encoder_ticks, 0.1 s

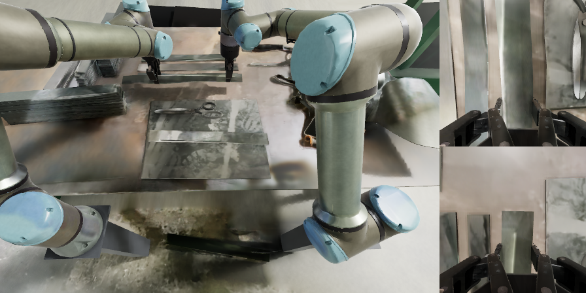R joints 110 -52 76 -116 -90 -68, 633 -70 84, 0 0 -100, -100 3 0, 47. L joints 61 -60 91 -121 -90 -116, 631 249 78, 0 0 -100, -100 4 0, 47. Camera -117 -1 747, 50 -3 -87, -3 -100 1
3295,1460,2917,731,1022,1275,47,2746,1364,3085,666,1027,730,47

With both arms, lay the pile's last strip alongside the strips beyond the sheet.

3290,1475,2922,713,1022,1271,7,2744,1382,3081,649,1027,729,7
